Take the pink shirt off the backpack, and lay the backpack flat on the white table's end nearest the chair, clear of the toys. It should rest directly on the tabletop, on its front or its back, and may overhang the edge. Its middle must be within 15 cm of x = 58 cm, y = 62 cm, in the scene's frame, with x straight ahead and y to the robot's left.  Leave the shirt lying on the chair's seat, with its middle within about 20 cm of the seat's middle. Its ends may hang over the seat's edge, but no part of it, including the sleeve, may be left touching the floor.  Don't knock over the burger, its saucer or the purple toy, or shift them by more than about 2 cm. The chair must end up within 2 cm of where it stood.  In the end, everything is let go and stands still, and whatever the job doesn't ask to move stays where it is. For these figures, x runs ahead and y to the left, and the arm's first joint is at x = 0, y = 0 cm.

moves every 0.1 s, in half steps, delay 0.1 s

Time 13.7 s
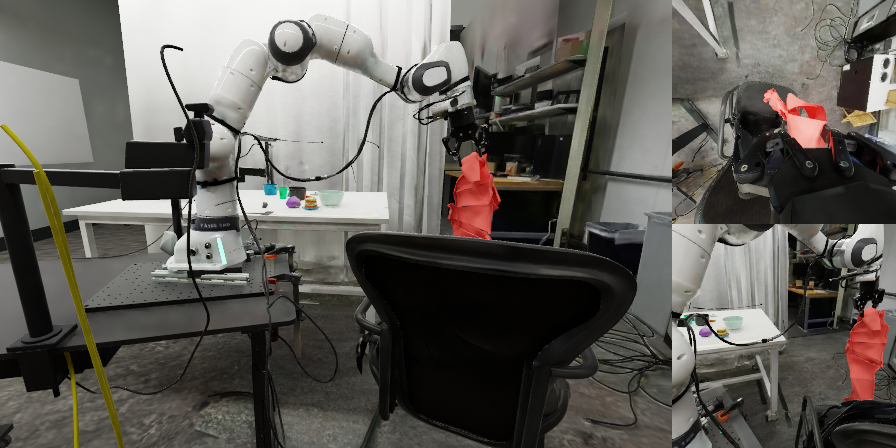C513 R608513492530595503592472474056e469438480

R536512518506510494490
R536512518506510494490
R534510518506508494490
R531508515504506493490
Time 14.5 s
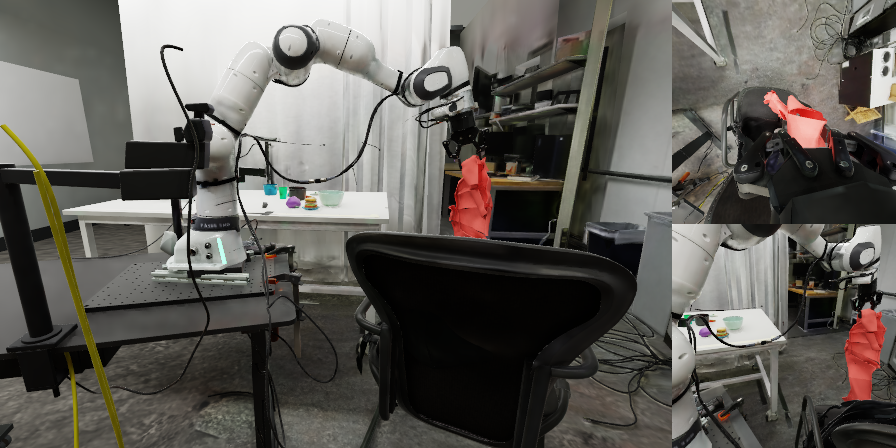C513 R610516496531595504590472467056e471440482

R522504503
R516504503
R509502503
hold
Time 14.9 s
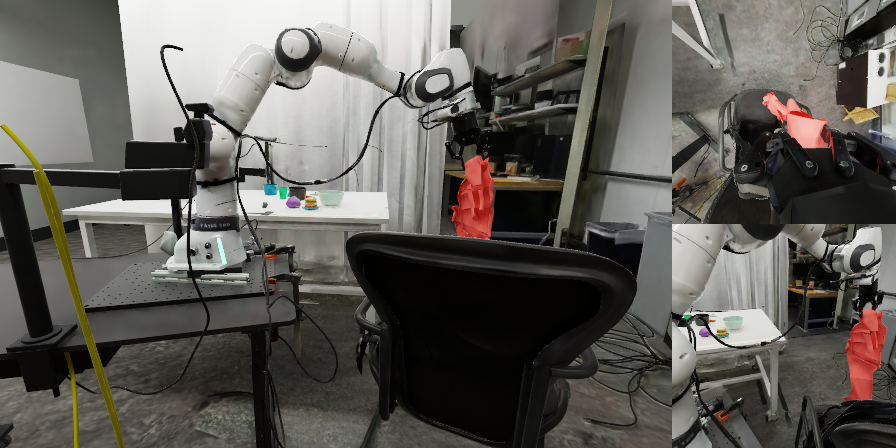C513 R613516496533594505589471465056e472442483

hold
R497498497
R496498499
R496500499
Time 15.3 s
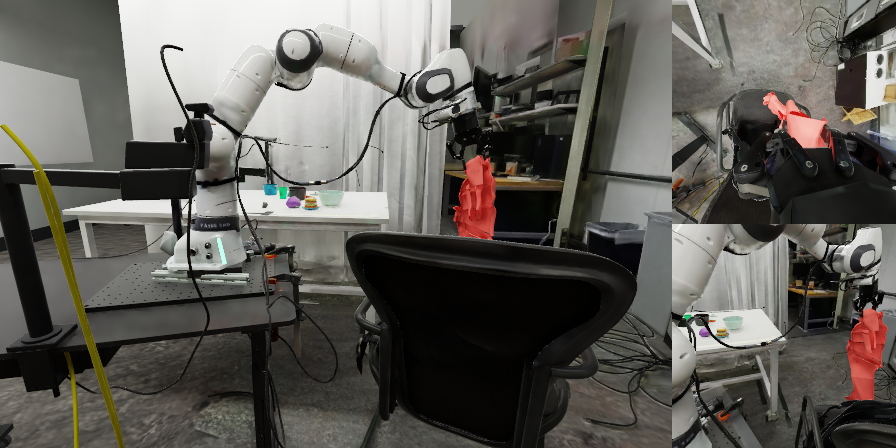C513 R614516497534594505589470466056e473442483

R496500501
R496500501
R496500501
R496500501
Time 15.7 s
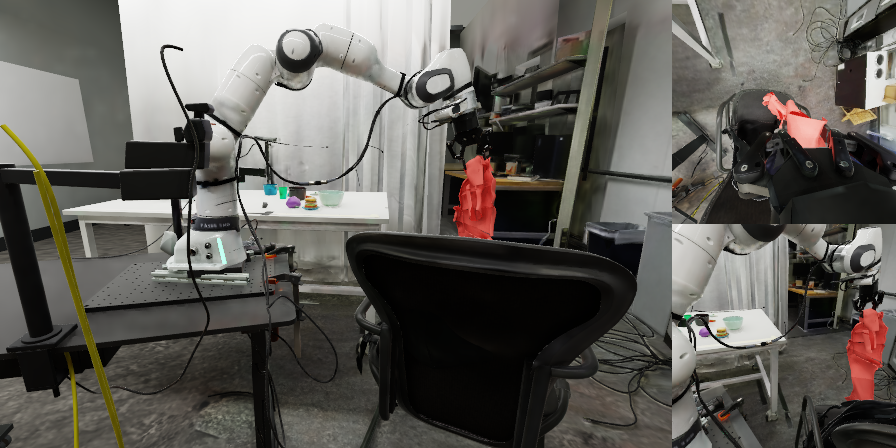C513 R614516496534594505589470466056e473442483

R496500501
R496500501
R496500501
R496500501
R496500501
R496500501
R496500501
R496500501
R494530498
R492560497
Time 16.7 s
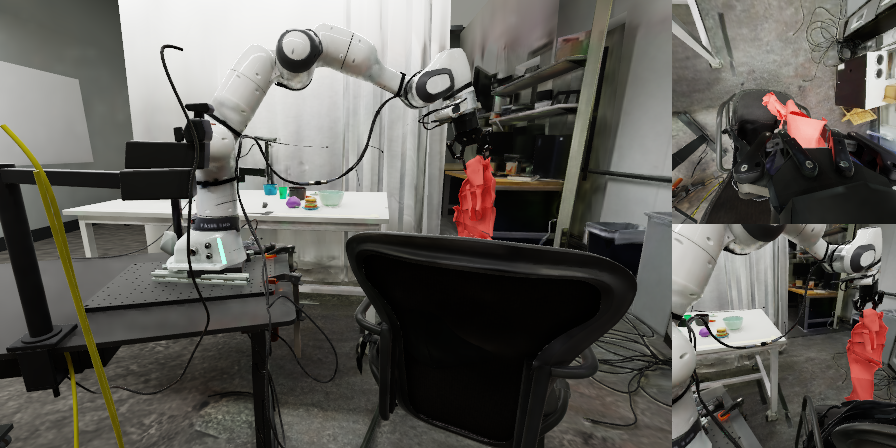C513 R614516496533594505589470466056e473442483

R492586497
R498578499
R504584499
R506586500
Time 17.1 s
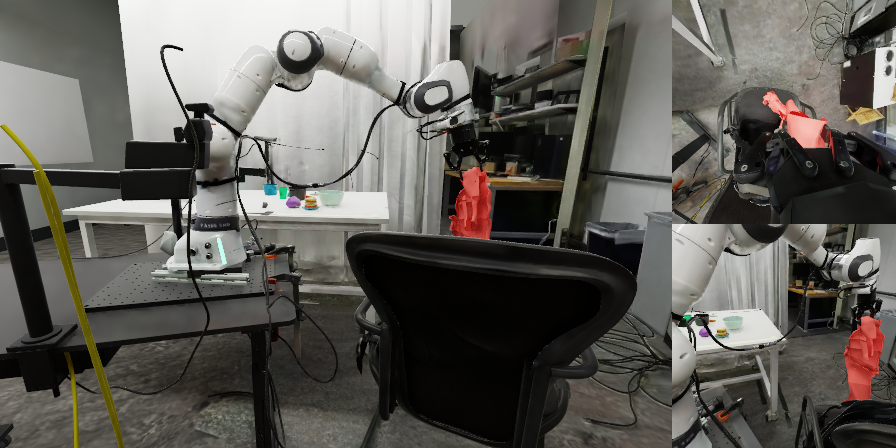C513 R612526496531595505590472466056e474443483

R506594500
R506578500
R506582500
R507584498
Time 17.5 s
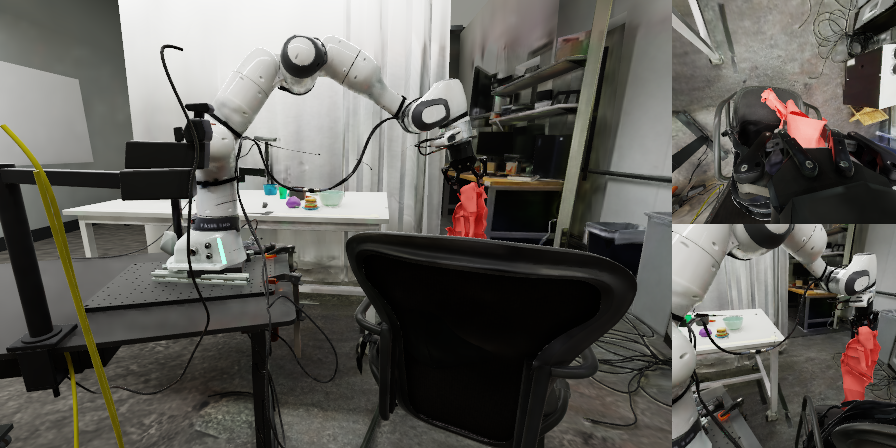C513 R611538495531595504590472466056e476446484

R507592498
R509578499
R510582497
R510586497
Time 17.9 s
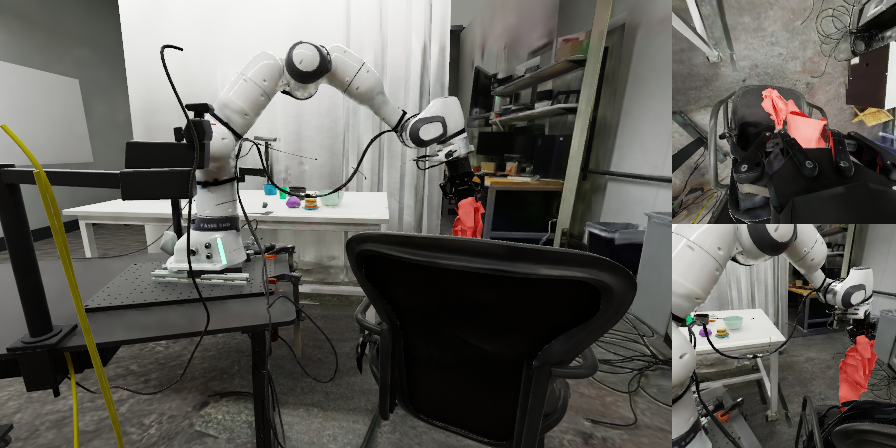C513 R610550495531595504590472466056e478449485

R508594496
R510578497
R508582496
R510584497
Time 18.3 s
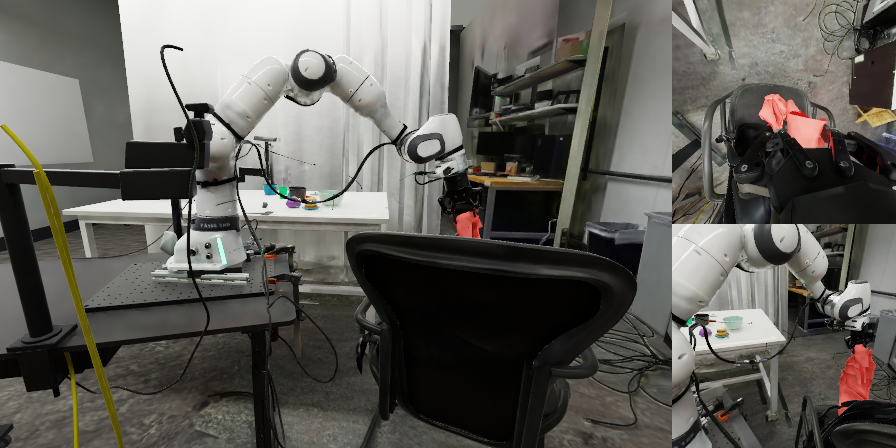C513 R610561494531595504590472466056e481453486

R508594496
R508580496
R508584496
R508586496
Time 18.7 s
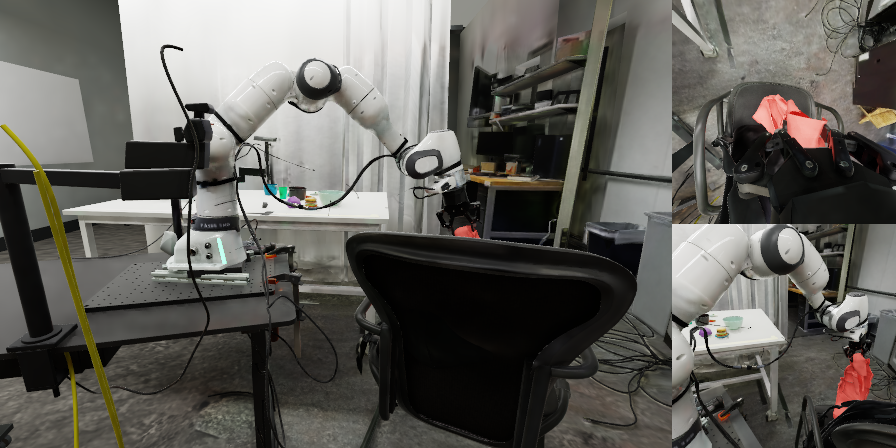C513 R609573494531595504590472466056e484458486

R508594496501500498490
R511578498
R513582498
R517586499
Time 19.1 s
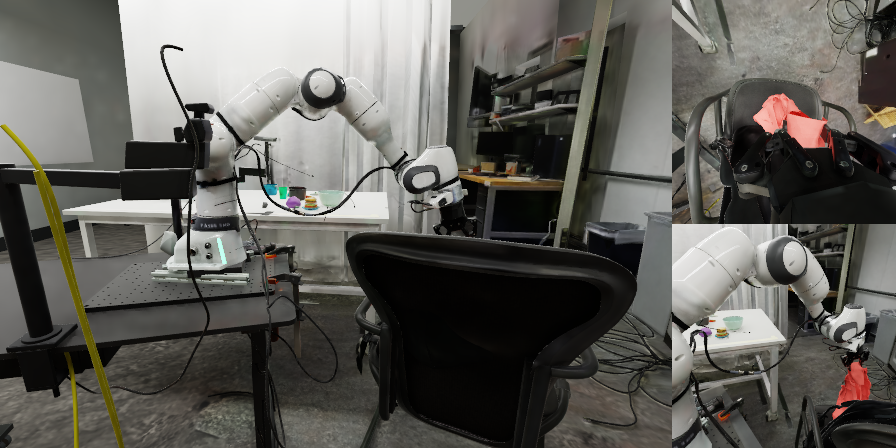C513 R607585493530595504590473466056e487464486

R518596498501498496490
R518582498
R518586498
R520590498501500496490
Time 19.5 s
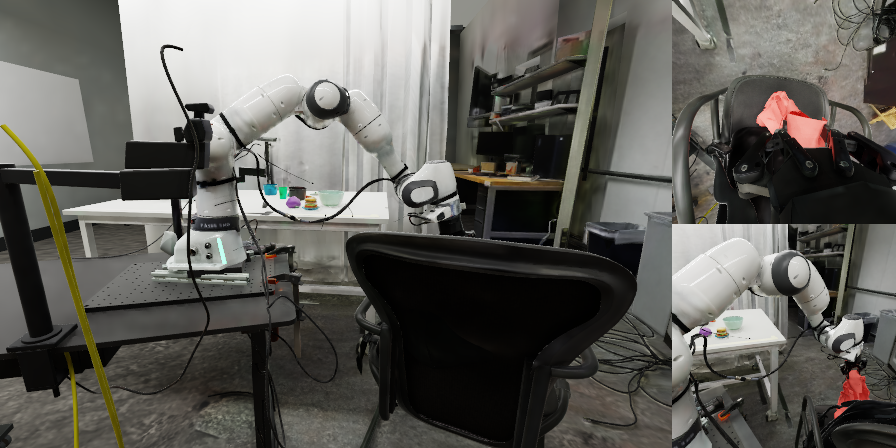C513 R606598491529596503590474466056e490472486

R518598498503500499490
R520582498
R520588498
R520592498
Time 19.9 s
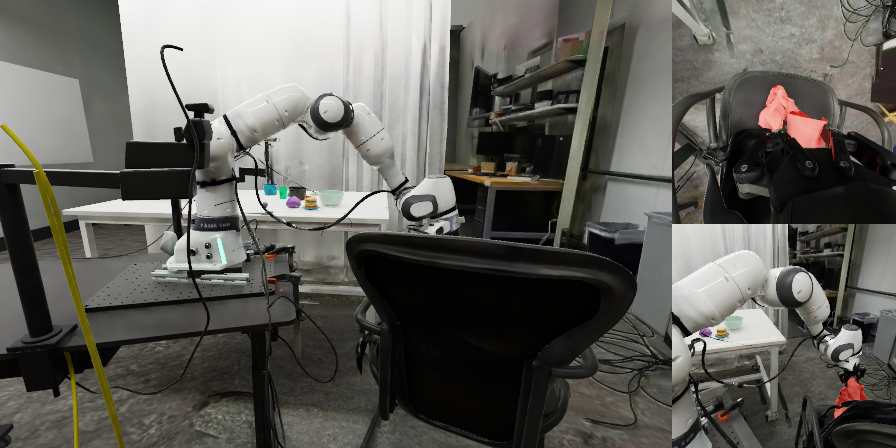C513 R605609490527596503591476466056e493480486

R518596498501498496490
R517584499
R519578500
R519568500
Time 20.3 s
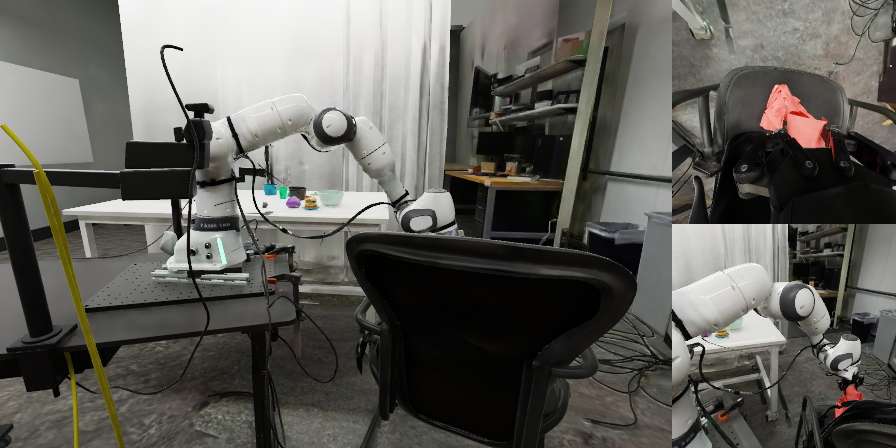C513 R604620489526597502591477466056e494488485

R518562502
R518556502
R516550501503500497490
R516542503
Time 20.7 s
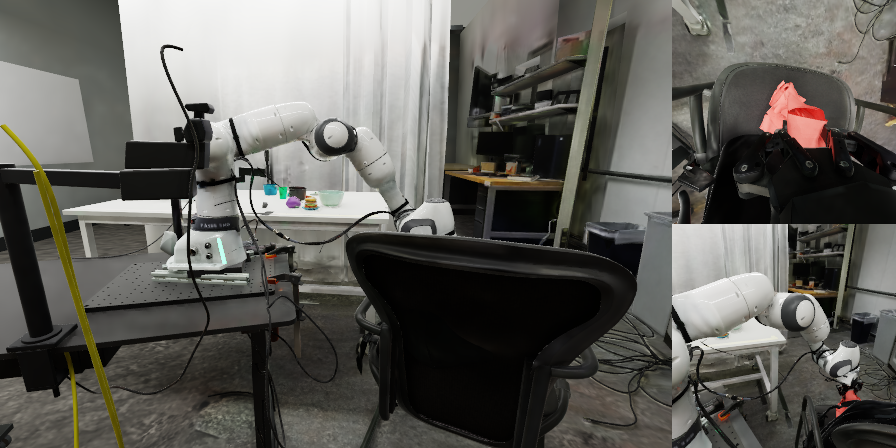C513 R604628489525597502591477467056e495496485

R516536503
R513534504
R511534504
R509534503
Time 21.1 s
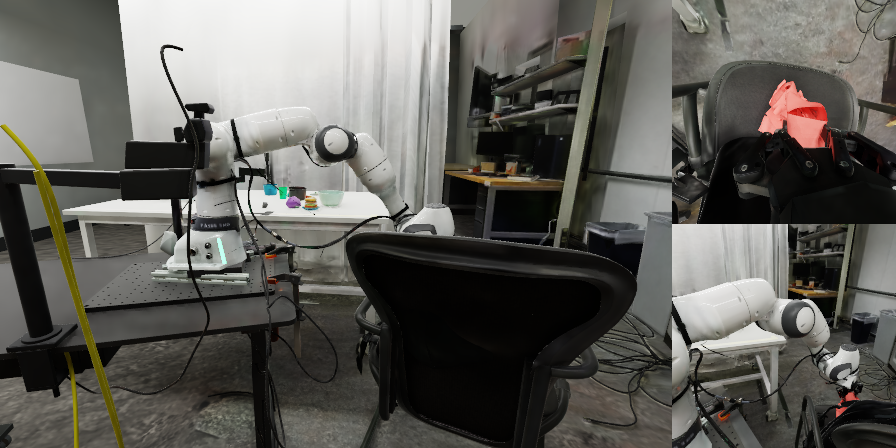C513 R605632488526597502591476467056e495500484

R509530503
R509524505
R509518505
R509514505
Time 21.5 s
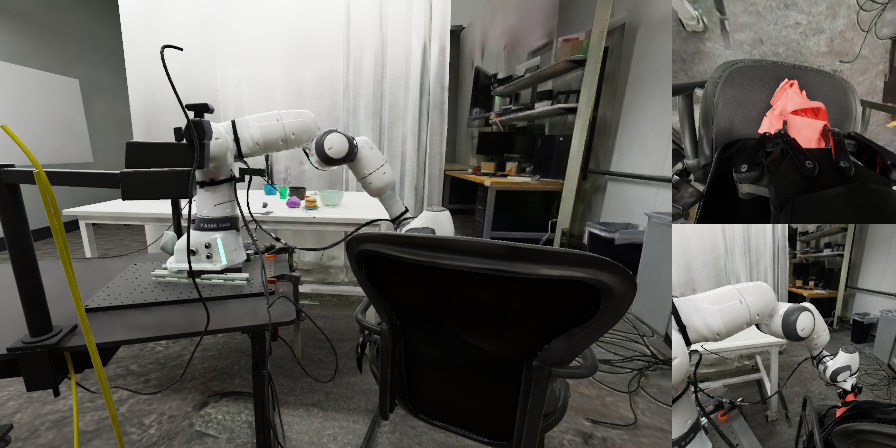C513 R605634488526597502591476467056e495503484

R509514505
R507514504
R505512504
R504510501
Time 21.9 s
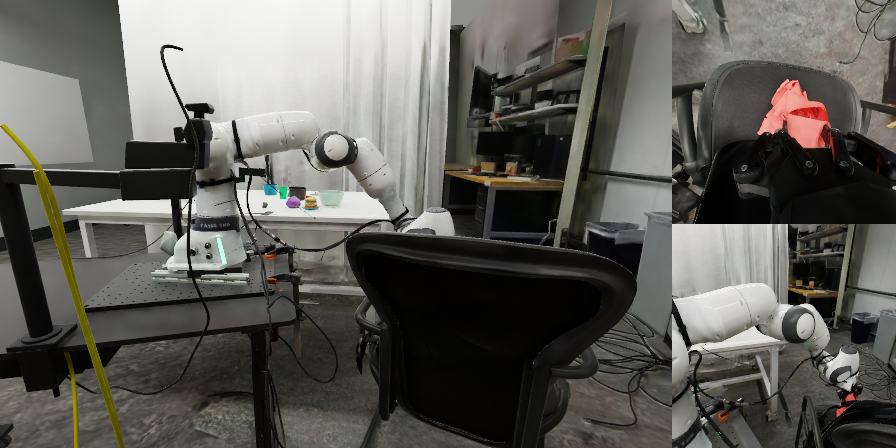C513 R605635489526596503591476467056e495504484

R504506501
hold
hold
hold
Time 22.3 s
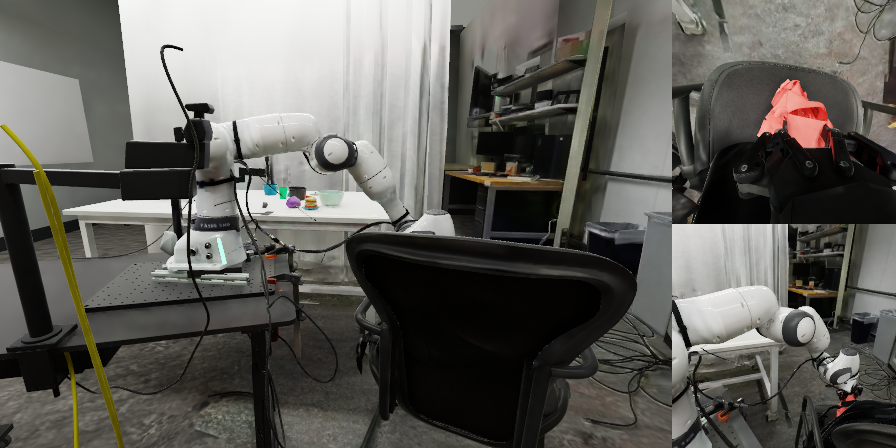C513 R606636489527596504591476466056e495506483

hold
hold
hold
hold
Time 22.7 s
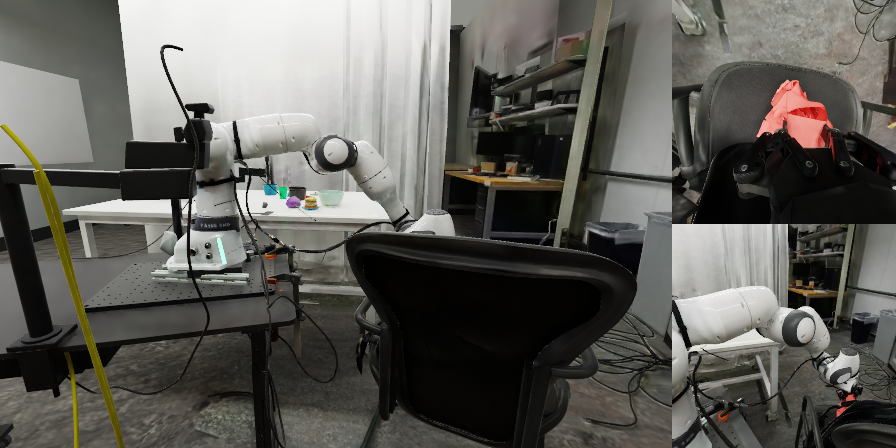C513 R606636489527596504591476466056e495506483

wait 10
R498498499498500499524
R498498499498500499524
R498498499498500499524
R496498499498500499518
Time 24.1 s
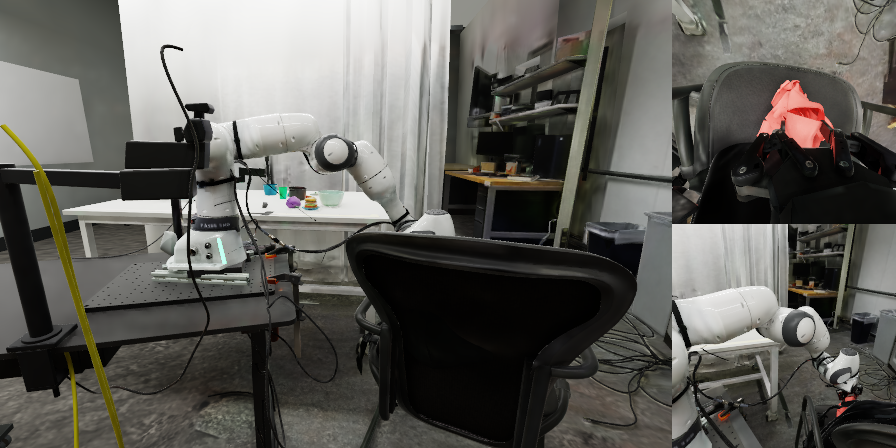C513 R606636489527596504591476466062e495506483

R497498497498500499508
R499498497
R499496496
R499496496
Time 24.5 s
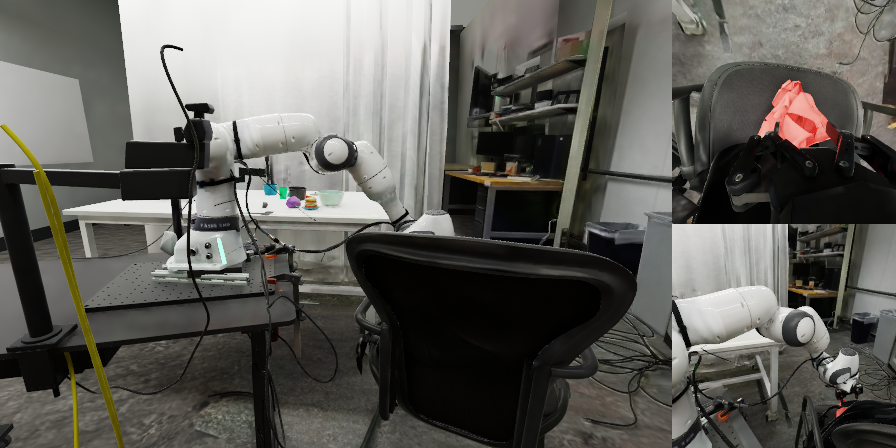C513 R606636489527596504591476466080e495506483

R499496497
hold
hold
hold
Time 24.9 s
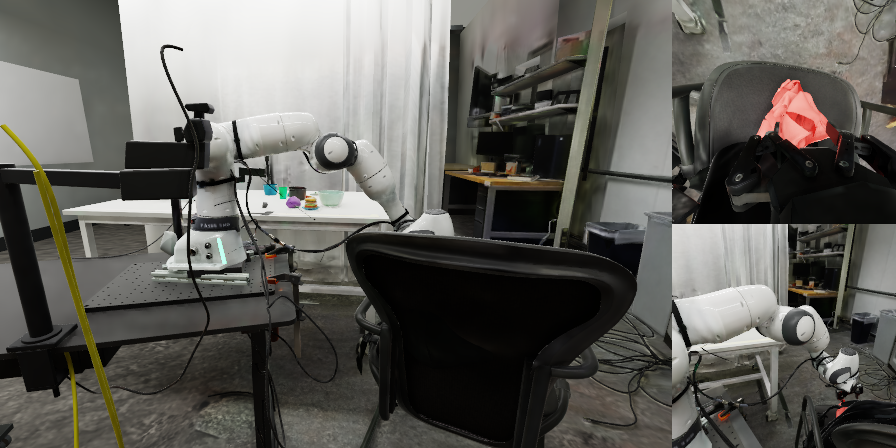C513 R606636489527596503591475466080e495505483

hold
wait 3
R493454496499494502500
R487406489497488503500
R477364486496482505500
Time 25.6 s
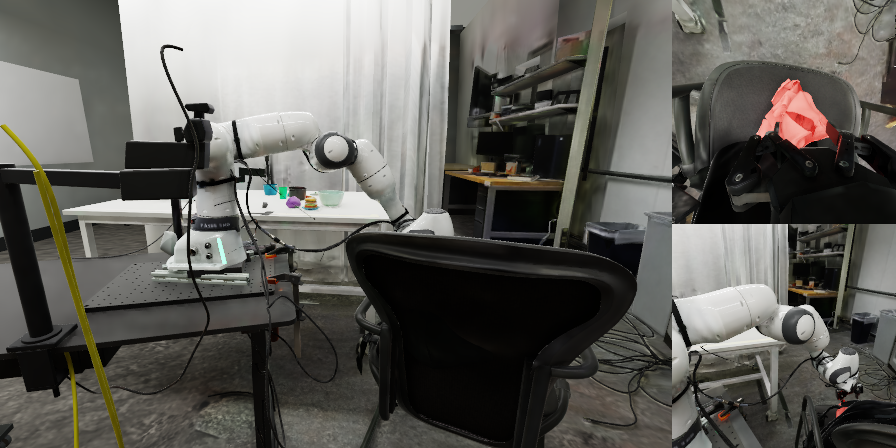C513 R606634489528596503591475467080e495502484

R467336485494478506500
R455328478493478508500
R440332471492476510500
R431340462493468515500
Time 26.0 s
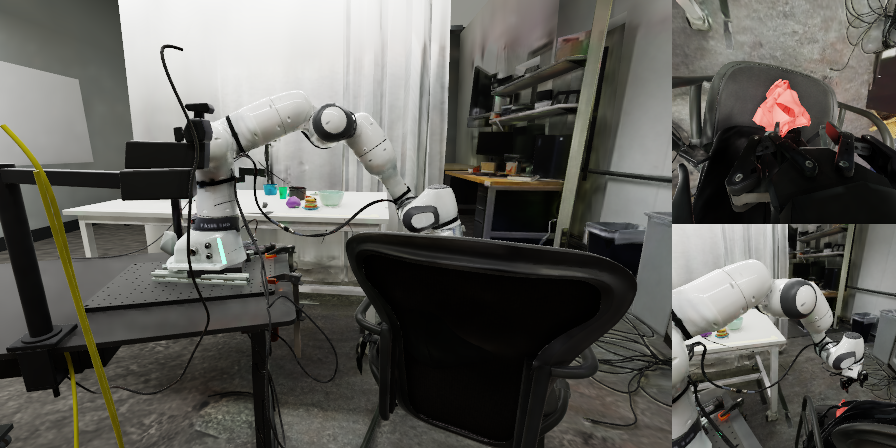C513 R606612486529596502593473476080e494483483

R427346454492462516500
R428350444492454518500
R431354435490452518500
R435356430490450516500
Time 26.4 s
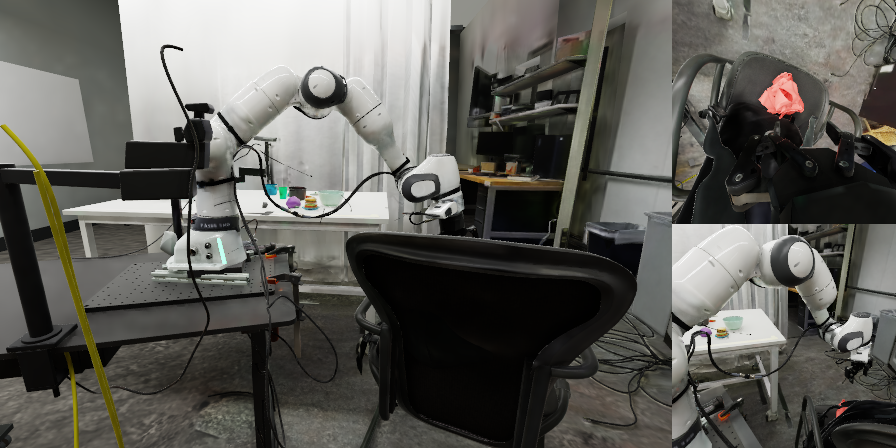C513 R600589479523597502597477494080e487462480

R438358428492448516500
R438362426493446515500
R441364425493446515500
R437376418493444515500
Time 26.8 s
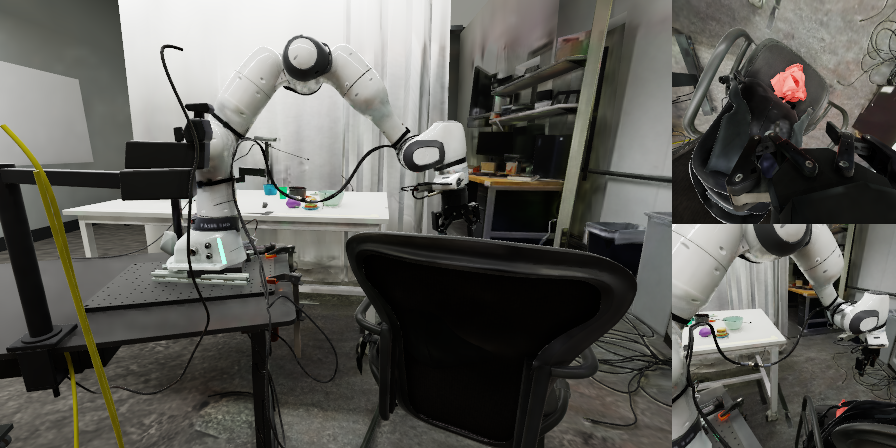C513 R593568467517599502597483518080e478447473

R435388412493444515500
R438416414494444513500
R443440418494446511500
R457462439497456509500
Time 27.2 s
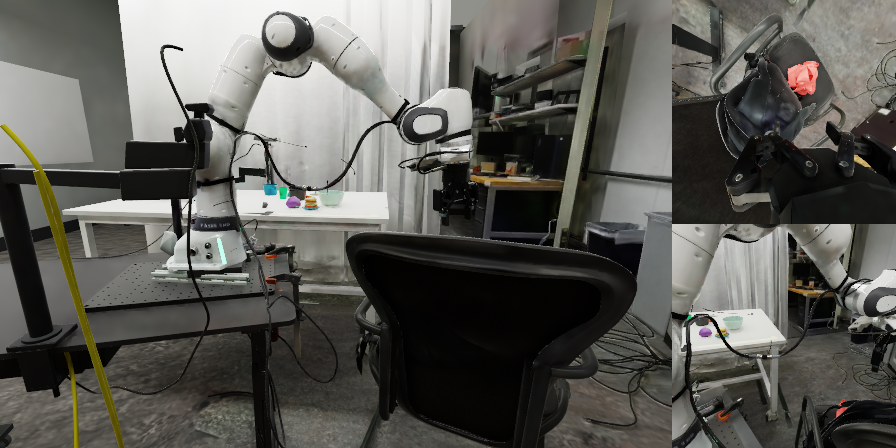C513 R585552453511599501590490543080e470437467

R459478440497458508500
R460484438497456508500
R464486439497460508500
R460486430497460508500
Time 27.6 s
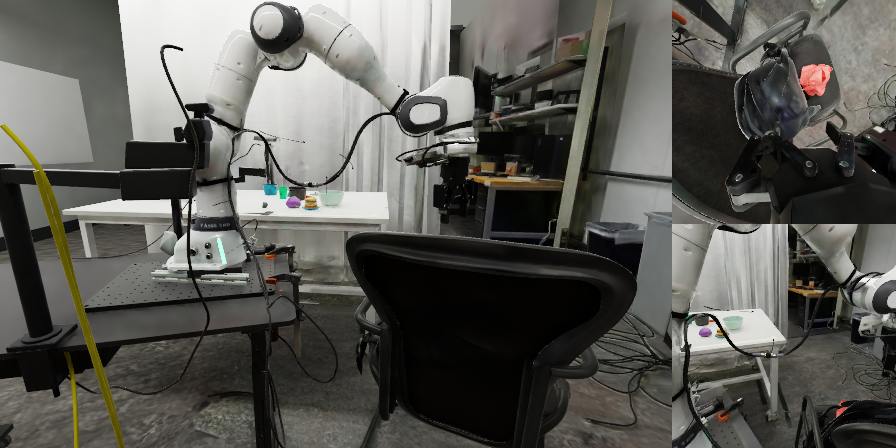C513 R578549443507600501580494560080e466434463

R460486430497460508500
R464486433497460508500
R474488453498470506500
R479488461498474506495
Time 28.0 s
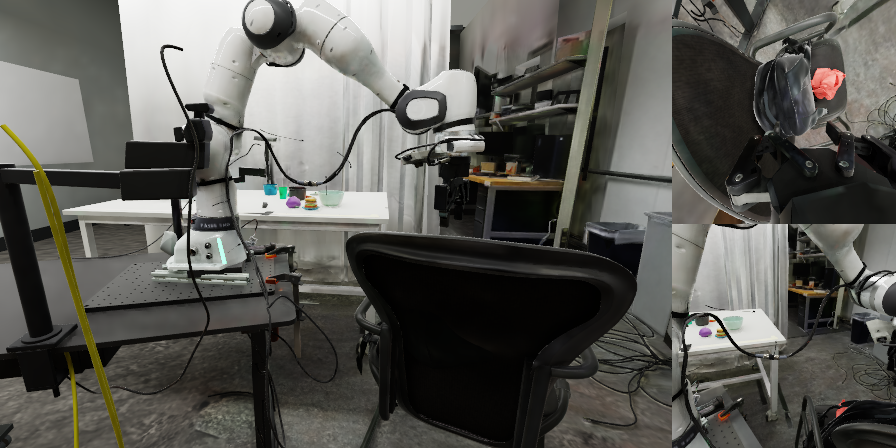C513 R573549433504600501570497571080e464433460

R484490467498476506495
R485490470500478506495
R487490470501480504500
R488490473499482504500
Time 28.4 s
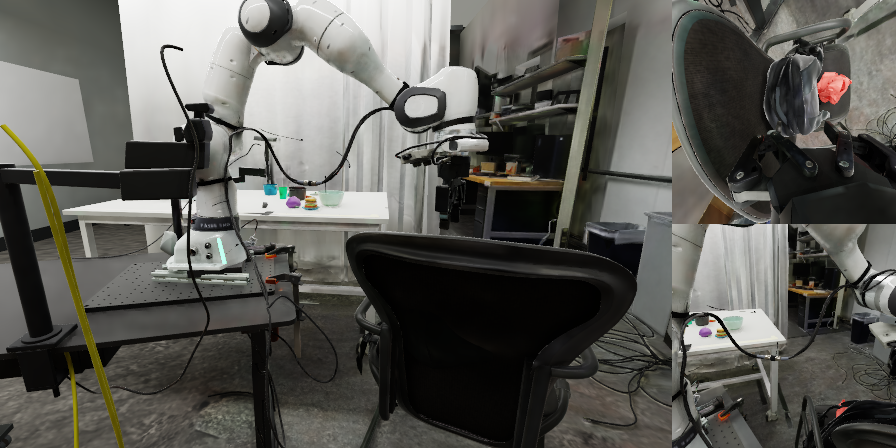C513 R569549427502600500562499578075e463432458

R491490476499484504500
R492490480499486504500
R494488481499486504500
R494488481499486502500
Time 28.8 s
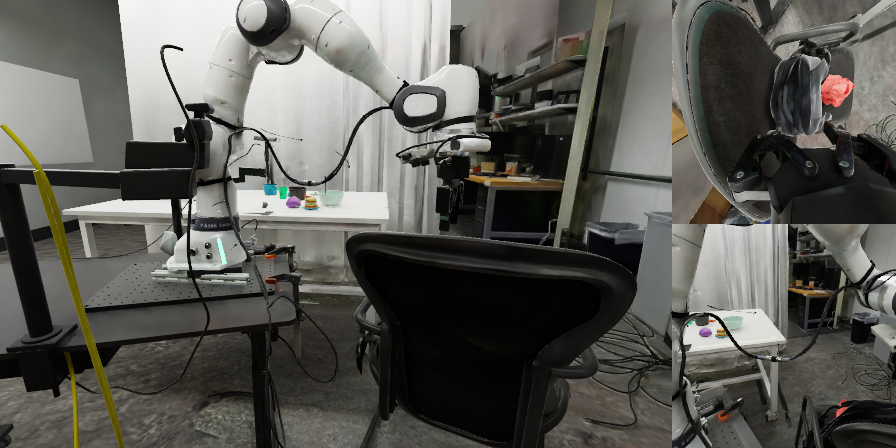C513 R567549424501600500558499582074e462432457

R496488482499488502500
R498490487499490502500
R501490492499492502500
R501490496499494502500
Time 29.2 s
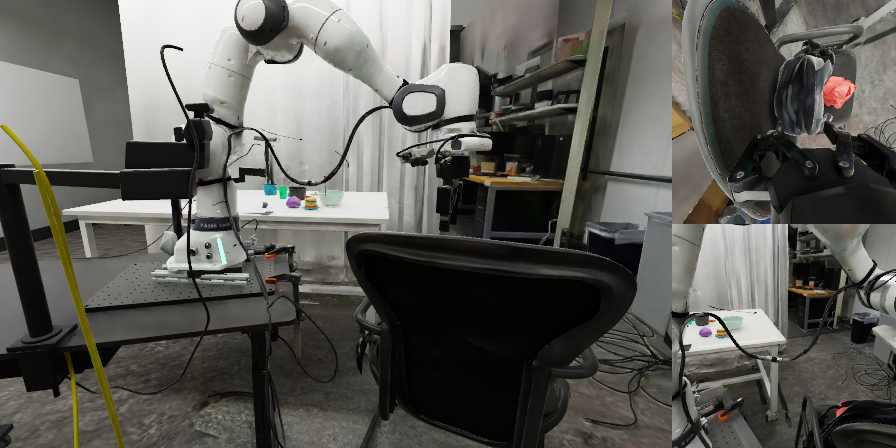C513 R566548421501600500554500584074e462432456

R503490497499494502500
R503490497
R503492497
R506492496
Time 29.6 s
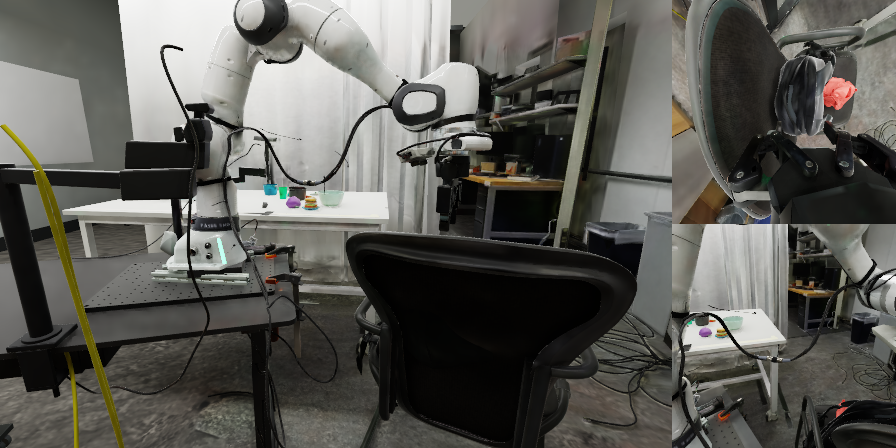C513 R566548421500600499553500585074e462431456

R506496496
R508498496
R507500498
R504504499
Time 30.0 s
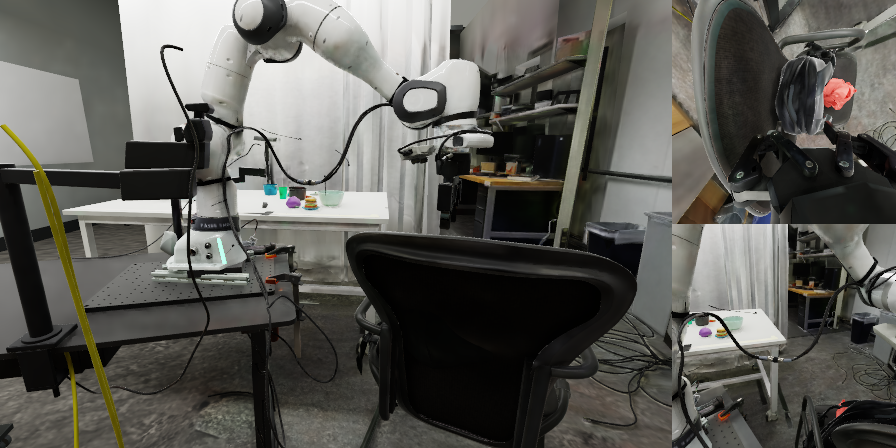C513 R566547421500600499552500585074e461431456

R504506499
R503506499
R503506499
R503506499
R504506499
R504504499
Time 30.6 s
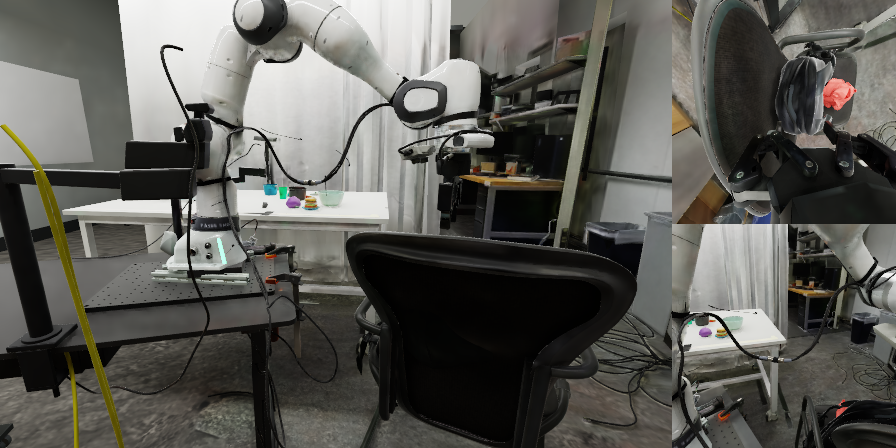C513 R566547421500600500552501586074e461431456

R504502499
hold
hold
hold
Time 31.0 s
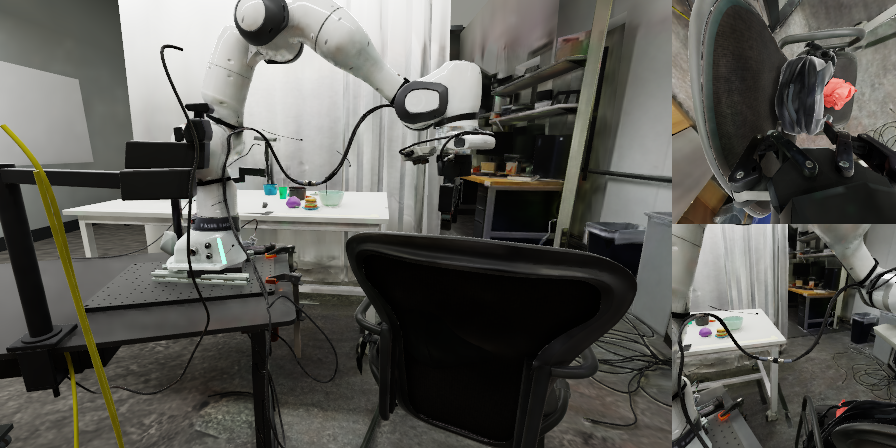C513 R566547421500600499552501586074e462432455

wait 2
R497528497
R496558492500504500500
R496566492
R497580490501504498494
R497580490501504498494
R496574492501504496495
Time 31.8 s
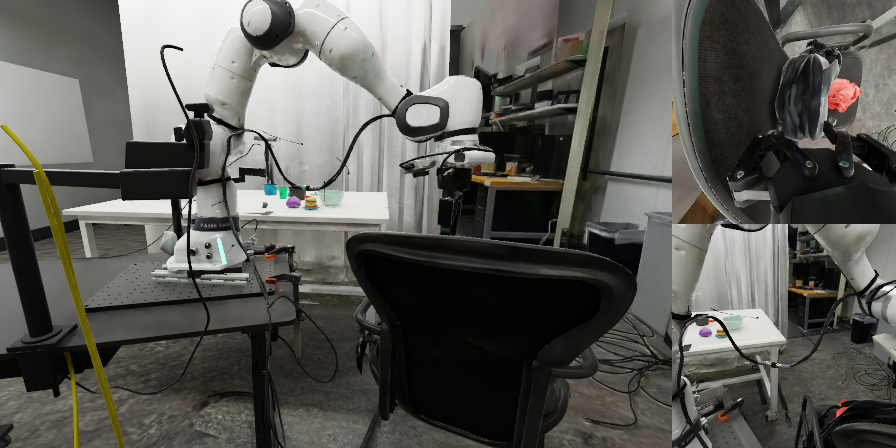C513 R566556420498600499552502585070e466435455

R497552497501504496500
R498544499502504494500
R499536504502504494500
R499532504504504495500
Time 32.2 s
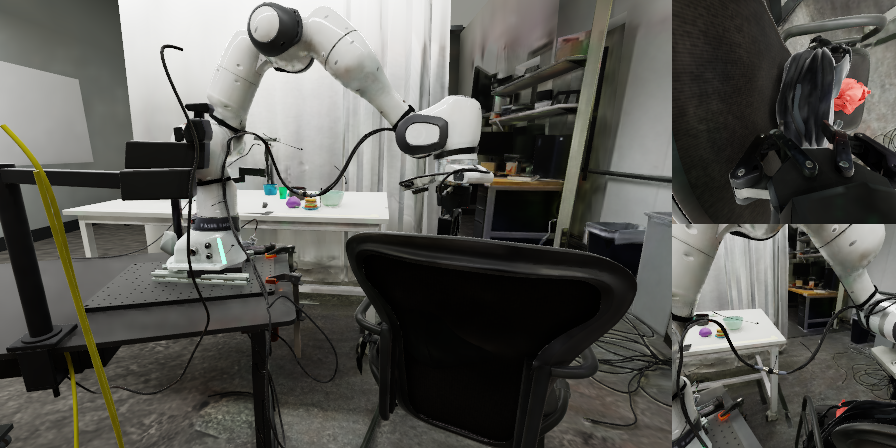C513 R566564419497600498552503585068e469438454

R498530506504504495500
R498528506504504495500
R498526506504502495500
R498524506504502495500
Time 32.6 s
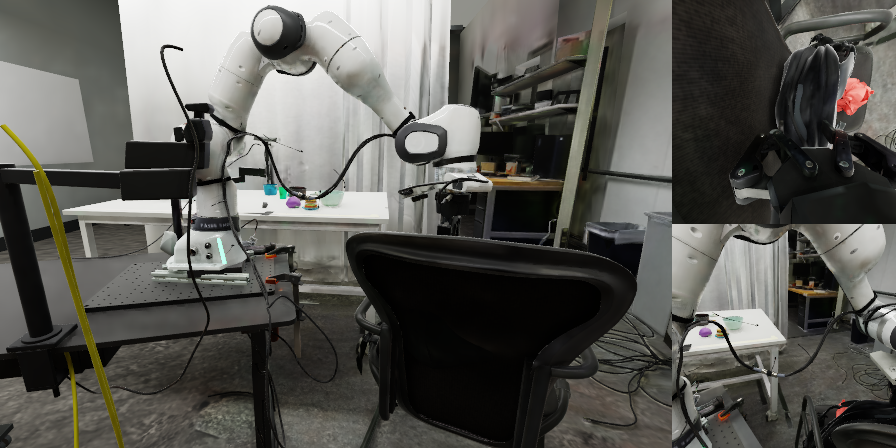C513 R566569419497600498553503585068e471440453

R498522506504502495500
R500520506504502495500
R500514506504502495500
R500508506504502495500
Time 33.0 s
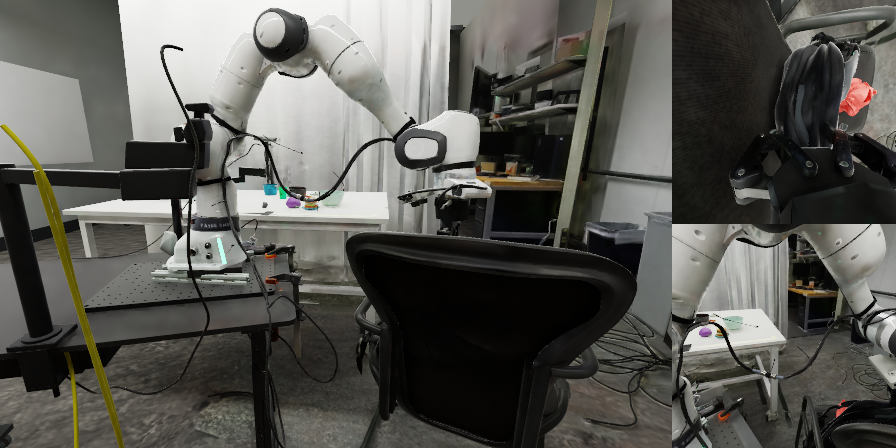C513 R566572419497600498553503585068e473441453

R500504506504502495500
R501502504504502495500
R499502504
R497502503
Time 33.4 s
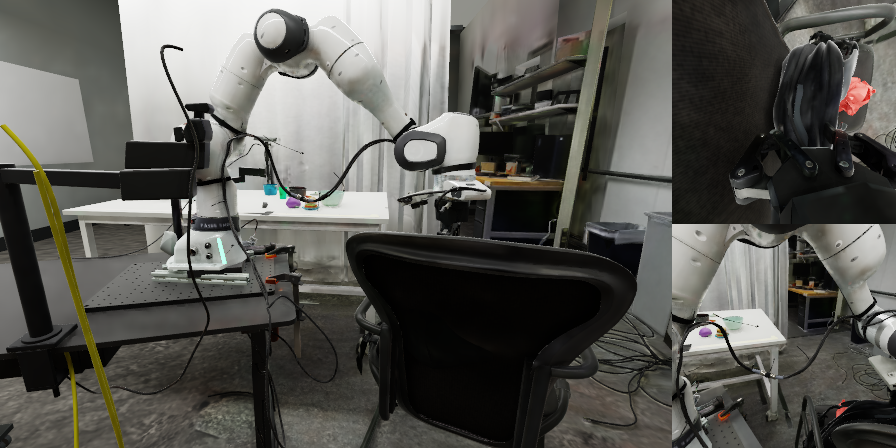C513 R566573419499600499554501584068e473441453

R495500503
R497498503
R497496501
R497494501
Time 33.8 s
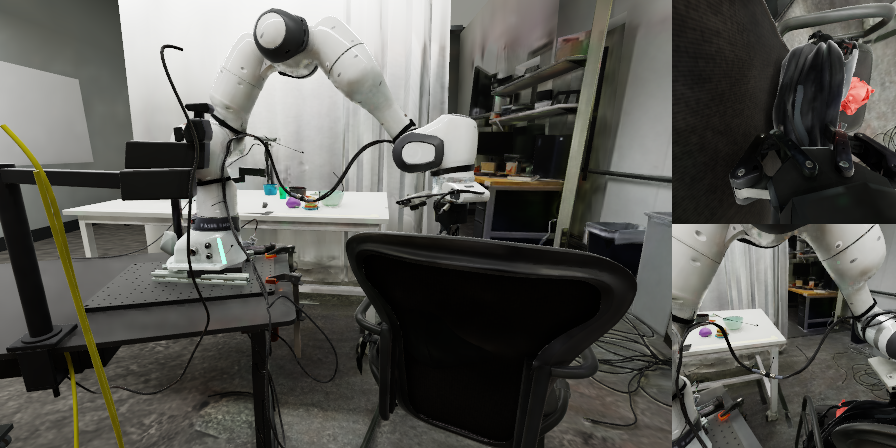C513 R566573419499600500554500584068e473441453

R497494501
R497494501
R497496501
R497496501
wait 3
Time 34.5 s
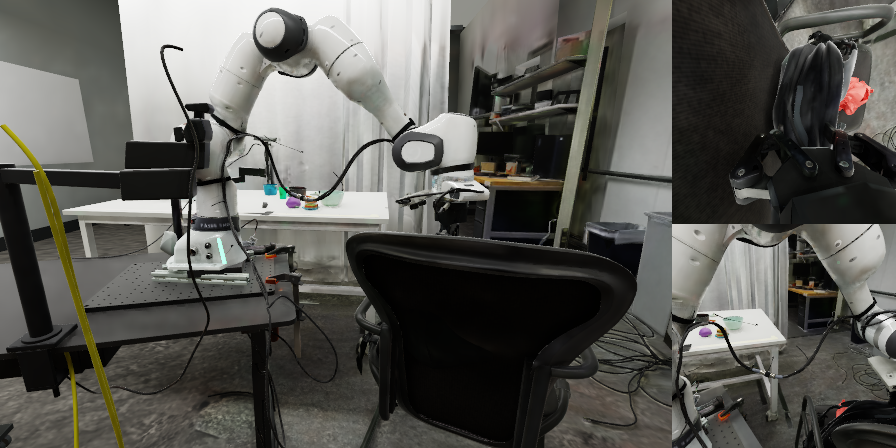C513 R566573419500600500554500584068e472441453

hold
hold
R500500500500500500460
R500500500500500500460
R500500500500500500460
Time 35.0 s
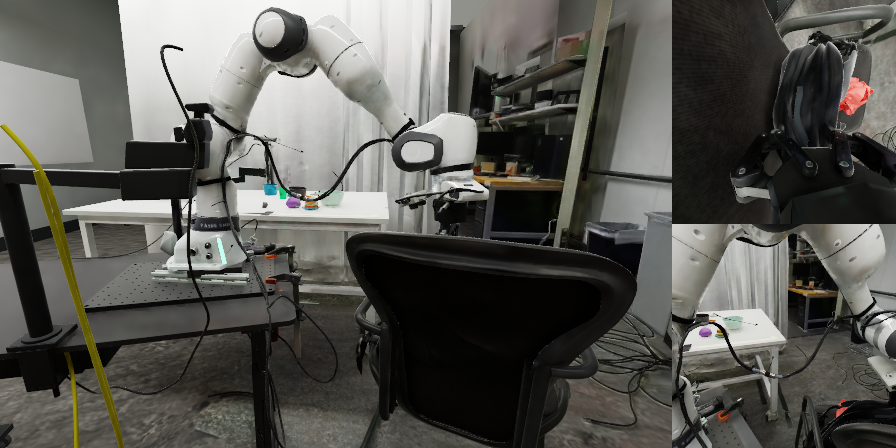C513 R566573419500600500554500584060e472441453

R500500500500500500460
R500500500500500500460
R501504504500500500466
R501506509500500500472
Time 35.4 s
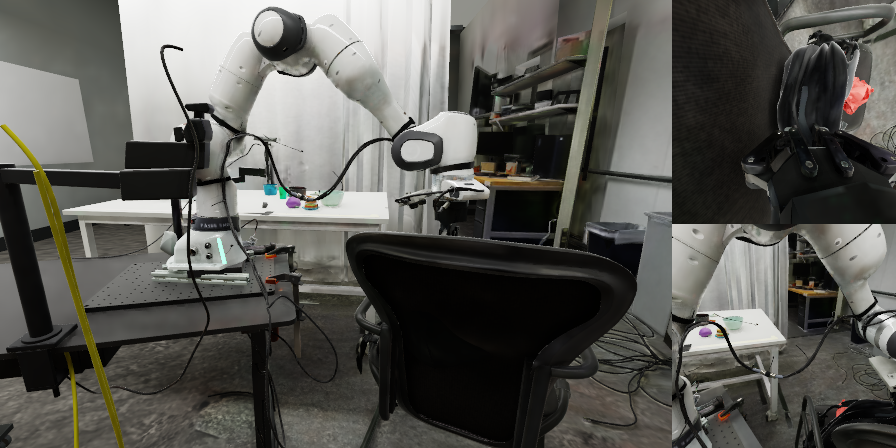C513 R565572418500600500554500584027e472441452

R503504510500500500472
R503504510500500500472
R504504508
R504504508
R504504508
R504504508
R506478515
R508452520
R510424527
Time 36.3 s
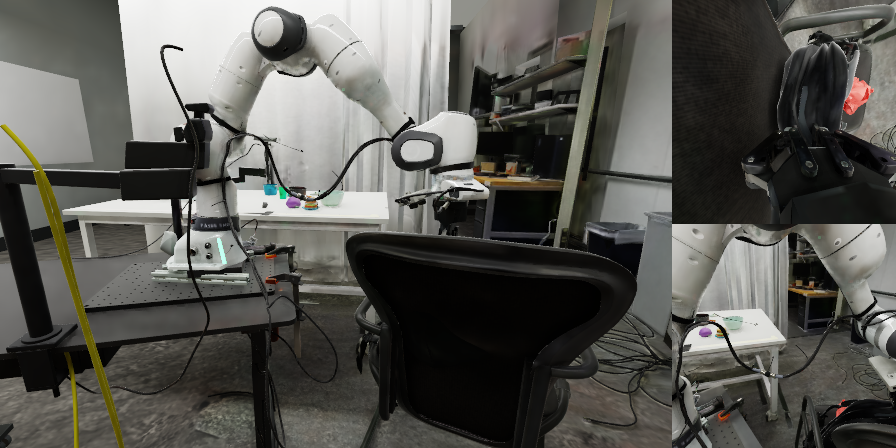C513 R565572418500600500554500584027e472441452

R509400529
R512374534
R518356535
R523336533497506501490
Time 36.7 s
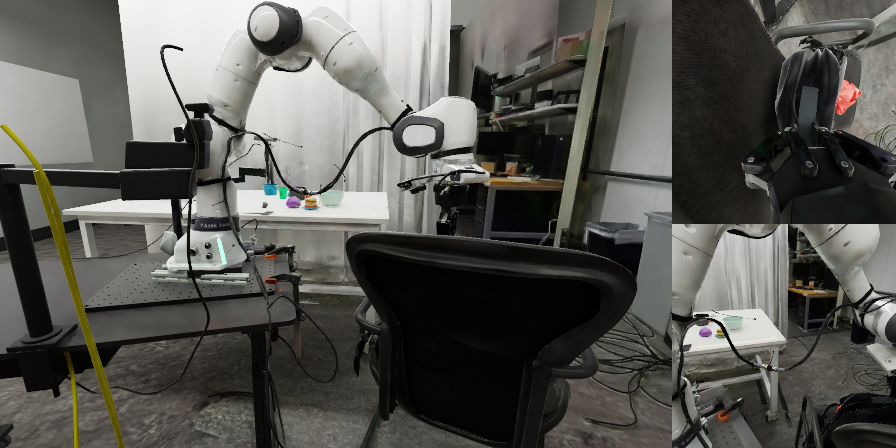C513 R567563425500600501551499586027e468437455

R520358511496506501490
R523346501494506498490
R527338503492506497490
R530326510492506499490
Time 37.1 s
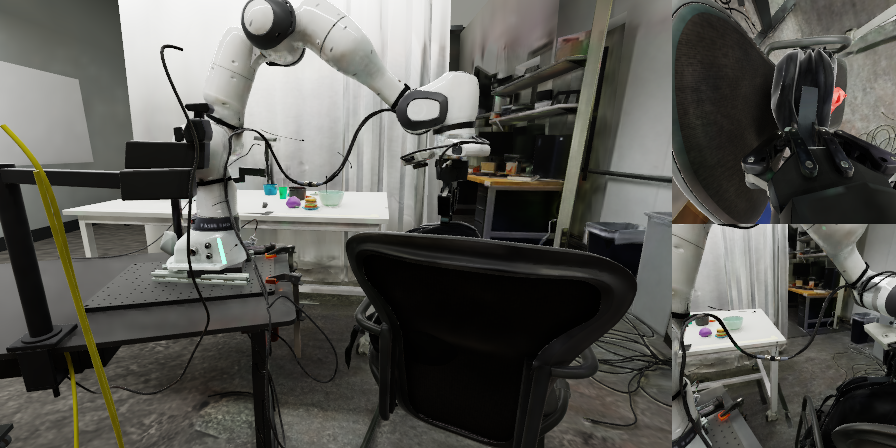C513 R569549433499600503551498586027e464433458

R526354505492506497490
R529350514496510494490
R532348519500514494490
R537338534506520489490
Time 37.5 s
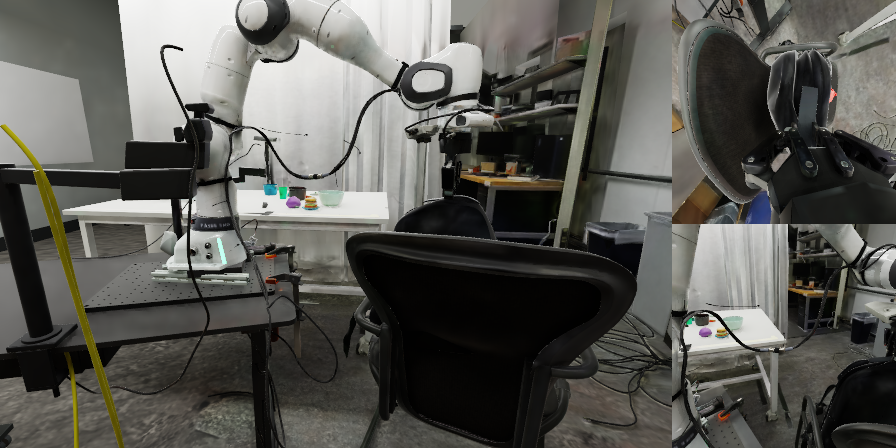C513 R572533438500600503551497586027e460430460

R532362524505516491490
R537356536509520486490
R538354549513522486490
R544344563518526483490
